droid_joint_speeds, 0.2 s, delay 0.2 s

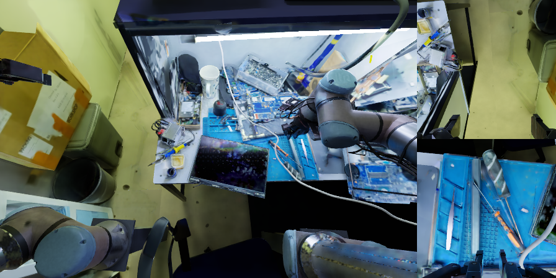R joints 84 -89 128 -129 -90 -13, 421 -296 82, 0 0 -100, -15 99 0, 23. L joints 72 -127 111 -102 -82 -14, 366 448 433, 49 -2 -87, 2 100 -1, 88. Camera 81 14 748, 42 4 -90, 5 -100 -2

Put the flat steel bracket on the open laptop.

[0.49, 0.42, -0.52, 0.10, 0.00, 0.22, 0.75, 0.00, 0.00, 0.00, 0.00, 0.00, 0.00, 0.00]
